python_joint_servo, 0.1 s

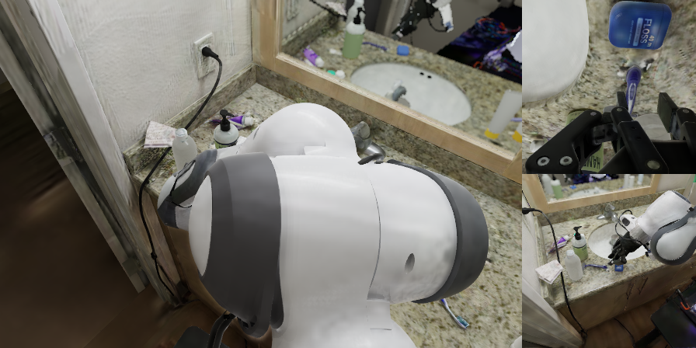R joints -14 19 53 -145 17 187 -44, 449 368 67, 28 45 -85, -85 53 0, 36. Camera 3 -1 813, 55 33 -76, 51 -86 -1
arm.servo_j([-0.250, 0.332, 0.928, -2.525, 0.299, 3.265, -0.764])
arm.gripper.move(0.036)

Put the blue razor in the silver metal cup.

arm.servo_j([-0.187, 0.349, 0.872, -2.510, 0.303, 3.277, -0.765])
